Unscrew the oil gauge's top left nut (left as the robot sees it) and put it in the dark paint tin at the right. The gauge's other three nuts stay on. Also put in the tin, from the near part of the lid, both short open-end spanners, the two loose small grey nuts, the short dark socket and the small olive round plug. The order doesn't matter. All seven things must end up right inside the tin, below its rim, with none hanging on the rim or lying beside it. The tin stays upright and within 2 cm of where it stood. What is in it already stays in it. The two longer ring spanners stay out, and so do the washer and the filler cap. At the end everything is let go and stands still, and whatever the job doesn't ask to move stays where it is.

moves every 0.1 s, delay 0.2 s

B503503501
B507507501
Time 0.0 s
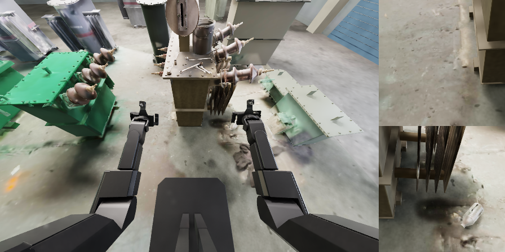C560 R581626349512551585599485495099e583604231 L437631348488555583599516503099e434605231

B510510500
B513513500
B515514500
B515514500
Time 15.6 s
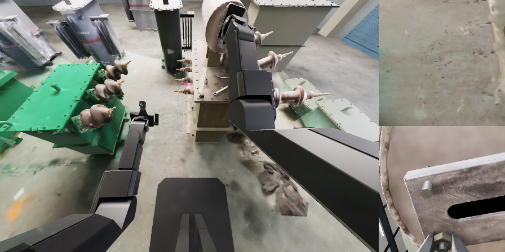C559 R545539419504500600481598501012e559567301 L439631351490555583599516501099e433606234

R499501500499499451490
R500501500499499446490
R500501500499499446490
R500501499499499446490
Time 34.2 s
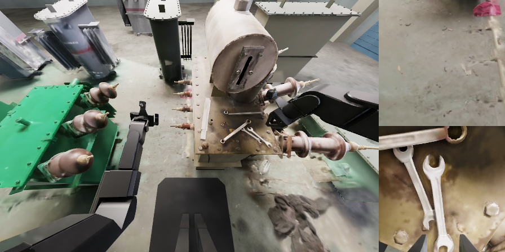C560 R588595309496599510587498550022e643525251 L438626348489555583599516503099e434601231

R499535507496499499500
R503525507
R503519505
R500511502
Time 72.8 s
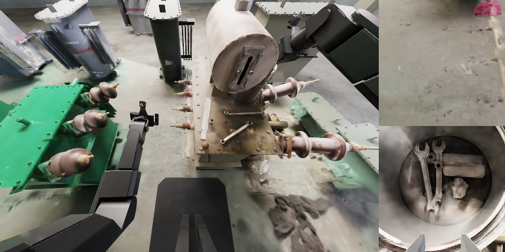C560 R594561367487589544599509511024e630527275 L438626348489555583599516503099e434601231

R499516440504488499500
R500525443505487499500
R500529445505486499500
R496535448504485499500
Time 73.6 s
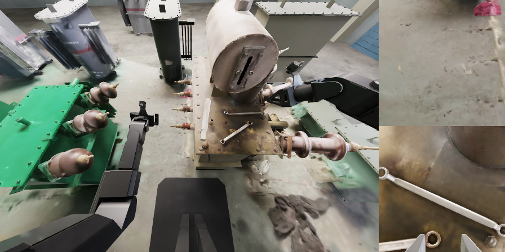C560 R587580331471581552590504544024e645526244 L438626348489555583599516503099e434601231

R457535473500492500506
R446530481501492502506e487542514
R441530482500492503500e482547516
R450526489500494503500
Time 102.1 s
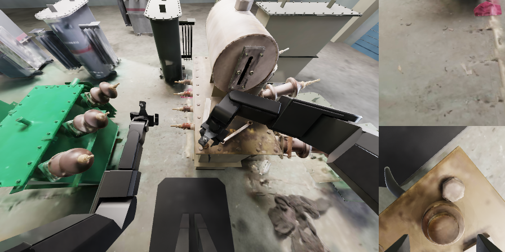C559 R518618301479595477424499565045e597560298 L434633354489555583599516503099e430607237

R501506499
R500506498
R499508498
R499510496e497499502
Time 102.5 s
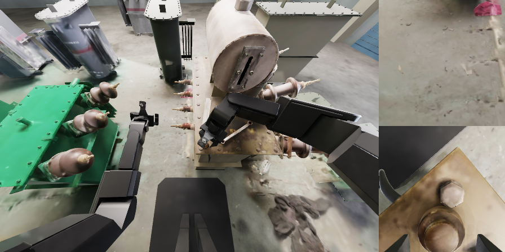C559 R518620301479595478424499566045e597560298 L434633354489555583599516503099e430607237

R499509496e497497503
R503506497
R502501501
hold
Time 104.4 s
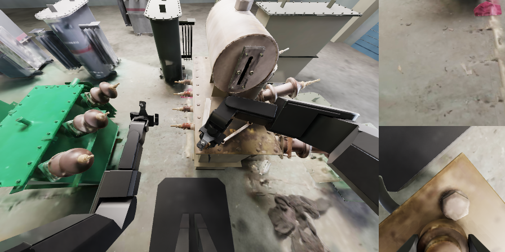C559 R517623299479595476425500566033e596559299 L434633354489555583599516503099e430607237

R521469507501510501490
R544478510500520500490
R556484516500527501490
R559486515500530502490
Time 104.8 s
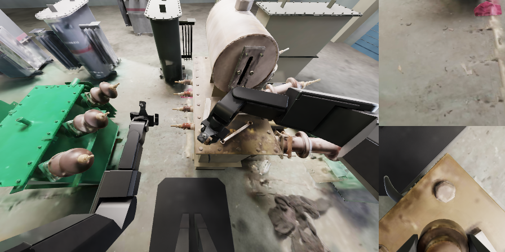C559 R520613302475594478432499574033e602551298 L434633354489555583599516503099e430607237

R555485515500530503490
R552485511499528503490
R553485513499529503490
R555485514500530502490
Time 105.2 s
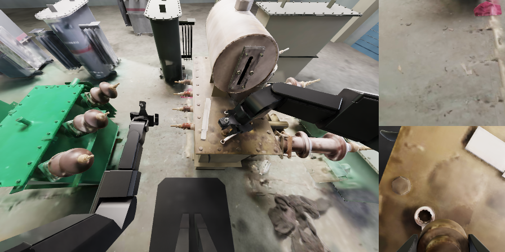C559 R540607310466594490467498594033e622543284 L434633354489555583599516503099e430607237

R556486514500530502490
R554485513499529502490
R555485513499529502490
R556485516500530502490
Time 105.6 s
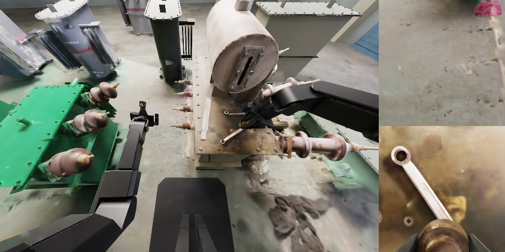C559 R560602316461592505508498600033e634536268 L434633354489555583599516503099e430607237

R557486516499531501490
R551483518499530501490
R545480520500530501490
R537475525501526501490
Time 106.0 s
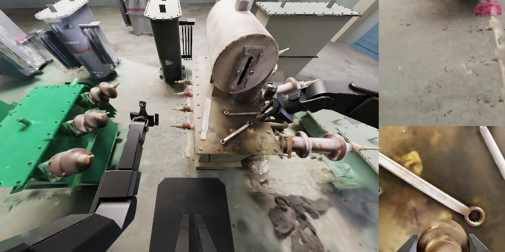C559 R578596323462590519548501588033e640528256 L434633354489555583599516503099e430607237

R531469528500523501490
R521460537501519501490
R511453544503516501490
R498454549503515502490e491511525
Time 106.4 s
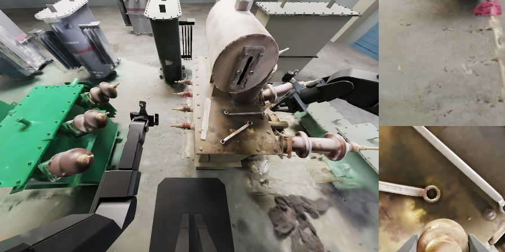C559 R591588332470591529576505565033e641525253 L434633354489555583599516503099e430607237

R488457549503513503490e487513533
R487462552503513504490
R493466554502514502490
R496475559502516502490
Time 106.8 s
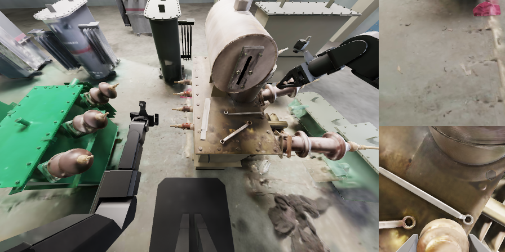C560 R596566344476590535588505547033e641521256 L438626348489555583599516503099e434601231

R496484561502516503490
R498494560501516503490
R501500560500517502490
R501509552499515501490
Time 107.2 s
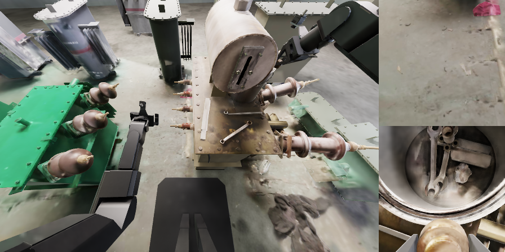C560 R594558366482589542596507527033e632522273 L438626348489555583599516503099e434601231

R500516545499514501490
R499526531499509501490
R498532522499504500490
R497538513
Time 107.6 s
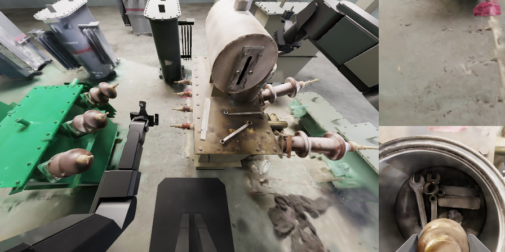C560 R593561386488589545599509509033e620523288 L438626348489555583599516503099e434601231

R495543508
R493544504
R492538505
R491532505
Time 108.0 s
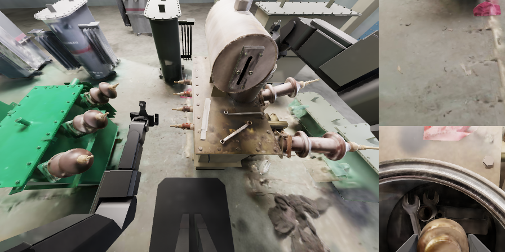C560 R592573392489588546599509506033e613527294 L438626348489555583599516503099e434601231

R490531504
R491530501
R492531499
R494524498
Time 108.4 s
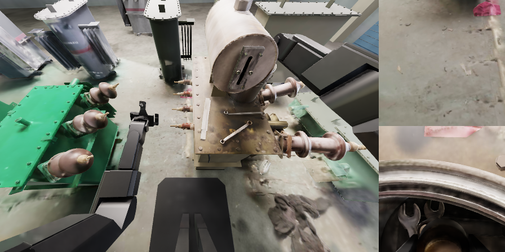C560 R589584395489588546599509506033e608531297 L438626348489555583599516503099e434601231

R495518498
R496510499
R498509497
R497509496498499500514
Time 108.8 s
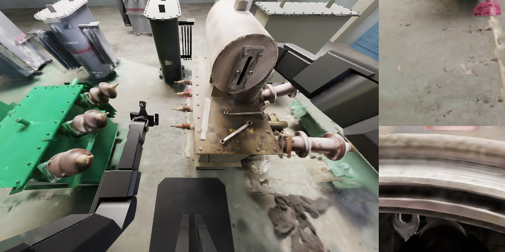C560 R587591395489588546599509506033e605533298 L438626348489555583599516503099e434601231

R497509496498499500511
R498508497499499499510
R497507497
R497505498
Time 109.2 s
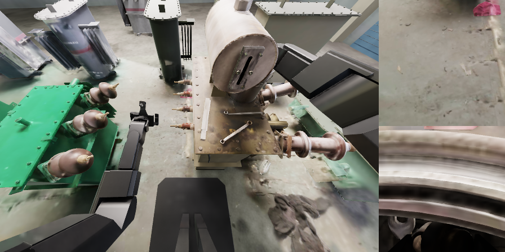C560 R587591395489589545599509506042e605533298 L438626348489555583599516503099e434601231

R497504498
R498504498
R498503499
R499503499
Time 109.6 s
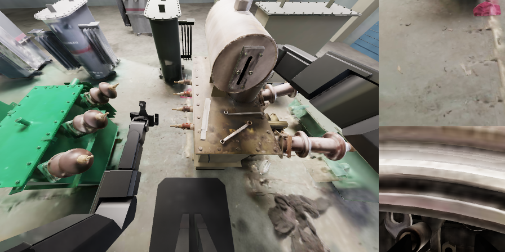C560 R587592395489589545599509506043e605534298 L438626348489555583599516503099e434601231

R499503499
R499503499
R500503499
R499503499
R499503499
R499503499
R501494499
R503486499
R506477499
R513467501
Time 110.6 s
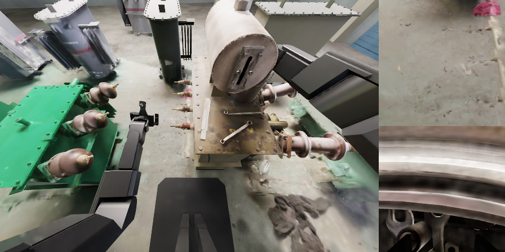C560 R586592394489589544599509507043e605534298 L438626348489555583599516503099e434601231

R516459500503502501500
R525451500504503501500
R526446497504502501500
R523442496504502501500
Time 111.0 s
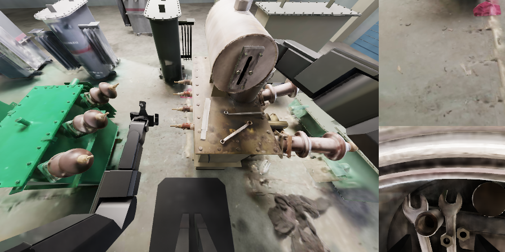C560 R585587392489591541599508509043e607532297 L438626348489555583599516503099e434601231

R521434494505502501500
R520430491505502502500
R518435487505502502500
R516442485505502501500
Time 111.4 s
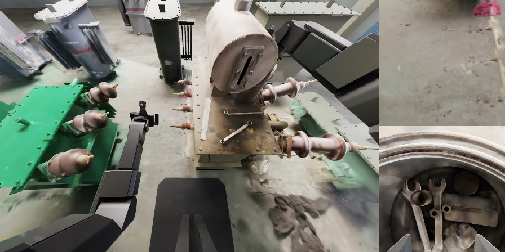C560 R589572388490591540599508508043e614526293 L438626348489555583599516503099e434601231

R510453485504501501500
R507457487504500501500
R508464490505501502500
R511468493505502502500
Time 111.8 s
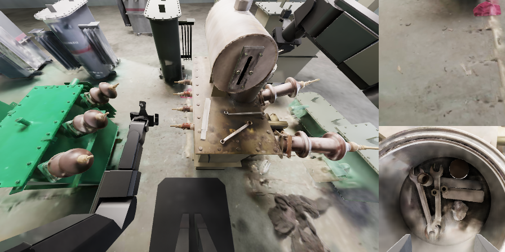C560 R591558382490591540599508508043e620521288 L438626348489555583599516503099e434601231

R513476496504502501500
R512479499503502501500e508488493
R511481501503502501500e507489494
R514482501503502500500
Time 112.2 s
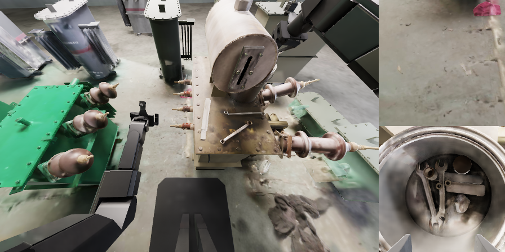C560 R590553379489590541599508509043e622520286 L438626348489555583599516503099e434601231

R515486500503503501500
R515486500503503501500
R511488500502502500500
R504490501
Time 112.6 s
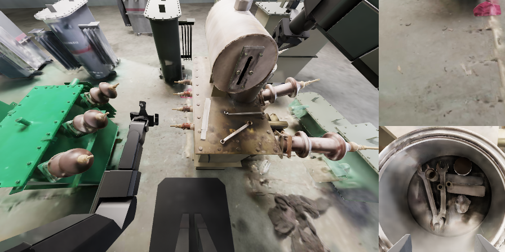C560 R592552379489590542599508508043e623518286 L438626348489555583599516503099e434601231

R499495501
hold
hold
hold
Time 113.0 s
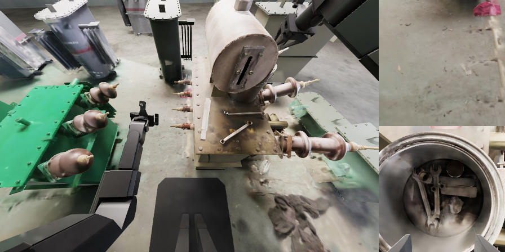C560 R594549379490589544599508507043e624517285 L438626348489555583599516503099e434601231

hold
hold
hold
hold
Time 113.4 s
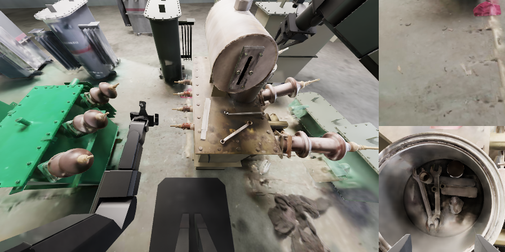C560 R593549379490589544599508507043e624517285 L438626348489555583599516503099e434601231

hold
hold
hold
hold
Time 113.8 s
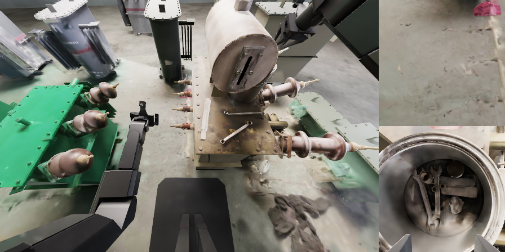C560 R593549379490589544599508507043e624517285 L438626348489555583599516503099e434601231

hold
hold
hold
hold
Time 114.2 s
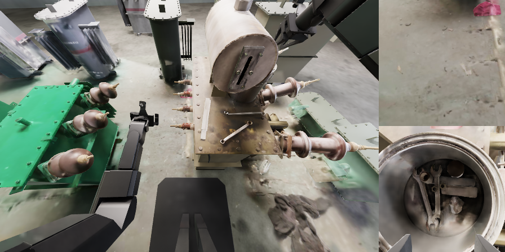C560 R593549379490589544599508507043e624517285 L438626348489555583599516503099e434601231

done
